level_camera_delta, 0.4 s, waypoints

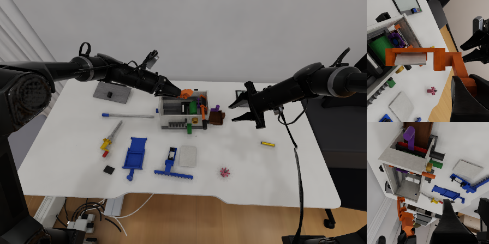R 167 471 340, -61 78 14, 15 29 -94, 38. L -24 434 396, 89 46 -1, 41 -78 -47, 14. Camera 684, 0 84 54, 100 0 0

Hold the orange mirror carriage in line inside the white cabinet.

R469499494477527519501 L521518459464484493486
